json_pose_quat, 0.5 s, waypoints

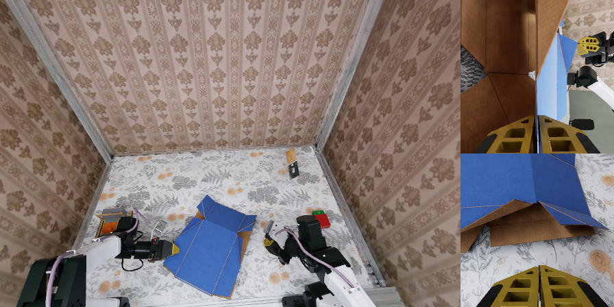R 185 -177 118, 42 66 -62, 84 -54 0, 0. L 187 151 98, 2 -94 -35, -16 -35 92, 3. Camera -89 -35 896, 67 -4 -74, -7 -100 -1
{"right": {"position": [0.185, -0.177, 0.118], "rotation": [0.211, -0.790, -0.433, -0.380], "gripper": 0.000}, "left": {"position": [0.187, 0.151, 0.098], "rotation": [0.566, 0.820, -0.062, 0.056], "gripper": 0.003}}

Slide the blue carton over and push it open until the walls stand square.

{"right": {"position": [0.184, -0.176, 0.118], "rotation": [0.211, -0.790, -0.433, -0.379]}, "left": {"position": [0.167, 0.150, 0.098], "rotation": [0.584, 0.809, -0.055, 0.046], "gripper": 0.000}}
